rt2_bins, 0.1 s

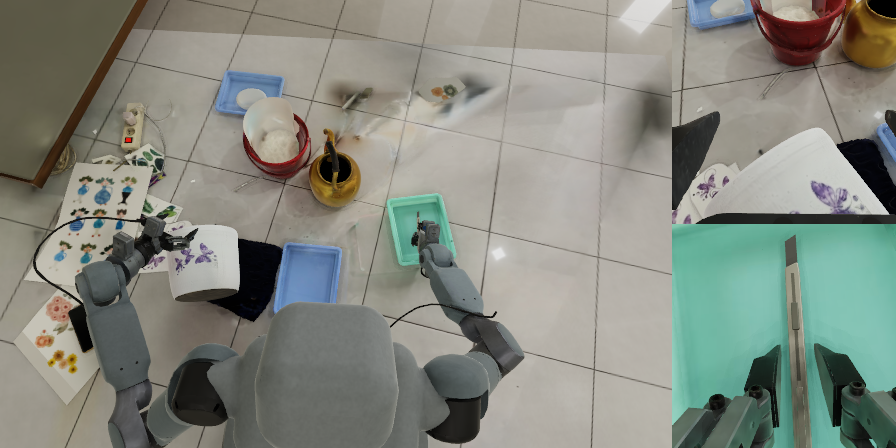R 553 -301 16, 56 1 -83, 1 -100 0, 24. L 420 453 379, 75 -31 -58, -38 -92 0, 101. Camera 27 -6 1500, 34 1 -94, 6 -100 1

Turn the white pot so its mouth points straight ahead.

0 126 128 135 128 128 128 165 128 128 128 128 128 128 0
